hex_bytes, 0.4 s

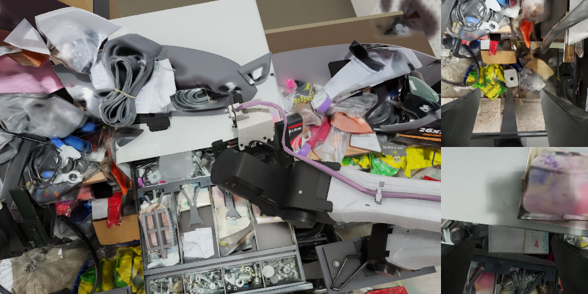R 33 650 244, -21 59 78, 96 -4 29, 87. L -346 571 107, -10 67 73, 98 -5 17, 68. Camera 1916, -3 93 37, 100 4 0

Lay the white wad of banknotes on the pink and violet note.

7CF7FD85B7F97F6811000800800800800800800363
